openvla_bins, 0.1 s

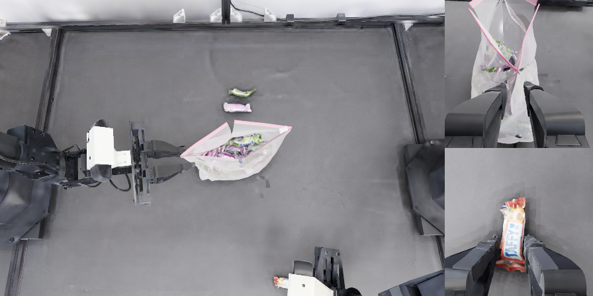R 136 262 612, -45 19 87, 14 -95 28, 19. L -64 20 590, 98 -9 19, 15 94 -30, 12. Camera 680, -2 -30 -95

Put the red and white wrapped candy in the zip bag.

125 118 114 138 126 120 0 128 128 128 128 128 128 0
